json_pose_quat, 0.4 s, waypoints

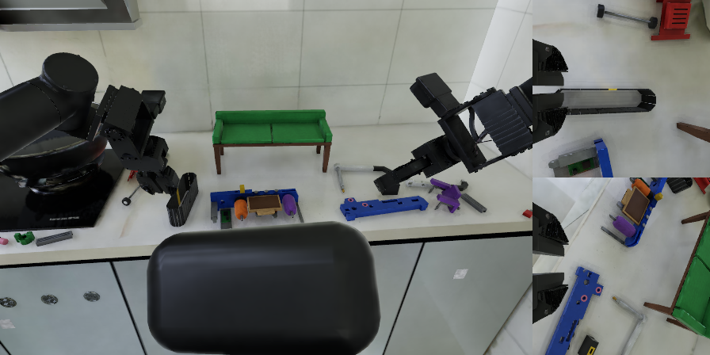R 483 -279 172, 56 32 -77, 50 -87 0, 19. L 585 210 107, 38 -5 -93, -16 -99 -1, 8. Camera -67 20 562, 83 -7 -55, -8 -100 0
{"right": {"position": [0.483, -0.279, 0.172], "rotation": [0.088, -0.909, -0.242, -0.329], "gripper": 0.019}, "left": {"position": [0.585, 0.210, 0.107], "rotation": [0.009, 0.978, -0.078, 0.193], "gripper": 0.008}}

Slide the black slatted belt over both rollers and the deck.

{"right": {"rotation": [0.088, -0.909, -0.241, -0.329], "gripper": 0.020}, "left": {"position": [0.595, 0.208, 0.082], "rotation": [0.009, 0.978, -0.079, 0.193], "gripper": 0.009}}
